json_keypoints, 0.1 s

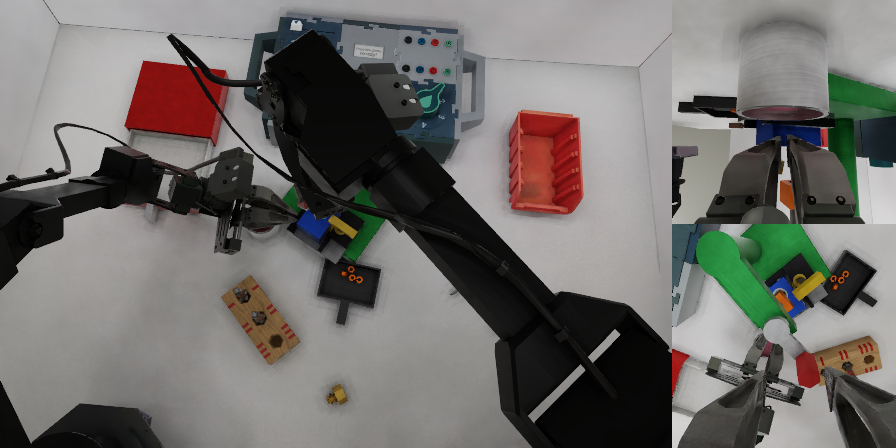R 369 57 258, 1 0 -100, -91 -41 -1, 40. L 377 98 61, 0 -87 -50, 100 0 -1, 4. Camera 154 16 774, 29 1 -96, 9 -100 1
{"right": {"points": [367.6, 57.5, 377.7, 396.5, 69.1, 258.1, 342.1, 44.8, 257.4]}, "left": {"points": [377.5, 202.2, 120.2, 389.3, 98.1, 60.5, 365.3, 98.1, 60.7]}}

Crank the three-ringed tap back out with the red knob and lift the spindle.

{"right": {"points": [364.8, 59.8, 380.0, 394.3, 72.1, 260.5, 339.7, 47.6, 259.5]}, "left": {"points": [370.3, 189.6, 118.1, 381.8, 85.3, 58.7, 359.1, 85.3, 58.8]}}
